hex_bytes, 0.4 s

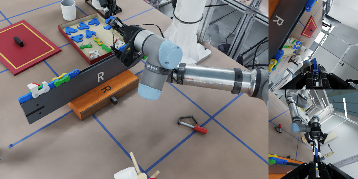R -61 563 863, 5 22 -97, -57 -80 -21, 8. L -42 563 811, -60 21 77, -55 -81 -21, 19. Camera 904, 5 75 66, 100 -7 0

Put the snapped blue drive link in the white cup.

800800800800800800FFF805804792800800800C81
